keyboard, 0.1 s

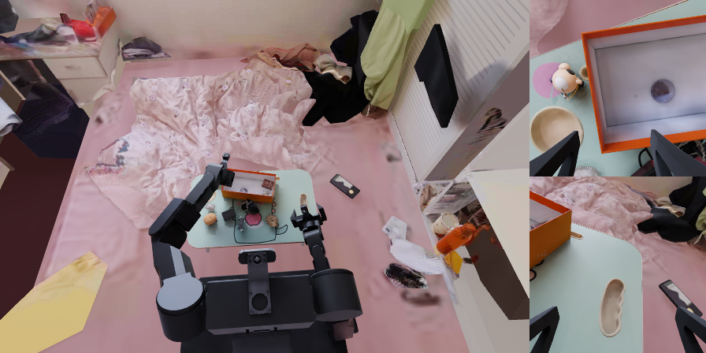R 174 1203 606, -8 34 94, 94 -29 18, 99. L -192 1191 744, 10 95 30, 96 -2 -26, 57. Camera 1304, -1 84 54, 100 1 0

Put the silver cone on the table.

L> d10 s4 k3 q1 j1
